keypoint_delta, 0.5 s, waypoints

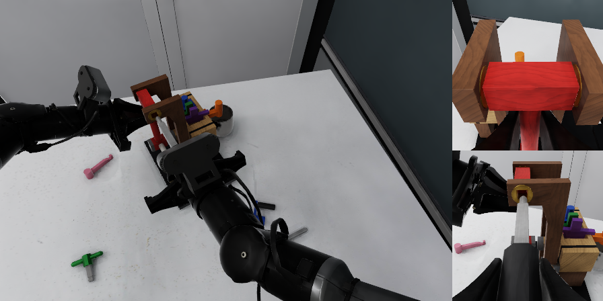R -77 394 265, -48 34 81, 86 -1 51, 26. L -168 428 398, 79 38 47, 51 1 -86, 16. Camera 646, 0 81 58, 100 0 0

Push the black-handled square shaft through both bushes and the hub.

R497501504522500513478500487 L500500500492500513508500486
